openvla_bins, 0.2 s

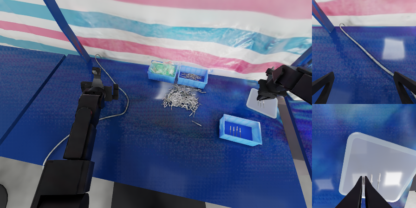R 497 -27 666, 0 50 87, 96 24 -14, 4. L -236 -85 634, -6 -48 88, 99 7 11, 99. Base. Camera 584, 1 -50 -86

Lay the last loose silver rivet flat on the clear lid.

128 128 128 128 128 128 41 128 128 128 128 128 128 253 128 128 128
